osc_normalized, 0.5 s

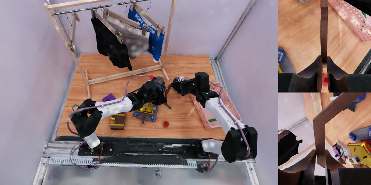R 349 -156 191, 69 43 -58, -59 -12 -80, 14. L 270 -97 151, 46 -75 -47, -55 -66 51, 8. Camera -165 40 956, 51 2 -86, 2 -100 -1

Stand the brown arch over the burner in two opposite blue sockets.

[-0.001, 0.004, 0.004, 0.002, -0.001, 0.001, 0.32, 0.003, 0.002, 0.002, 0.000, -0.002, 0.000, 1.00]
